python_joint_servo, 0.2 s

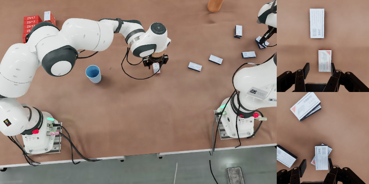R joints -27 14 -6 -141 1 155 -71, 404 -790 59, 0 -2 -100, 63 -78 2, 58. L joints -56 47 -13 -87 11 132 -75, 286 -121 43, -2 -1 -100, 5 -100 1, 59. Camera -277 4 1184, 34 -2 -94, -8 -100 -1
right.servo_j([-0.469, 0.244, -0.100, -2.465, 0.012, 2.713, -1.240])
right.gripper.move(0.058)
left.servo_j([-0.976, 0.818, -0.234, -1.522, 0.196, 2.303, -1.306])
left.gripper.move(0.059)

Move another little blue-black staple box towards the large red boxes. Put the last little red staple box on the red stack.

right.servo_j([-0.495, 0.306, -0.079, -2.414, 0.053, 2.716, -1.293])
left.servo_j([-0.996, 0.866, -0.219, -1.461, 0.212, 2.287, -1.318])
left.gripper.move(0.058)
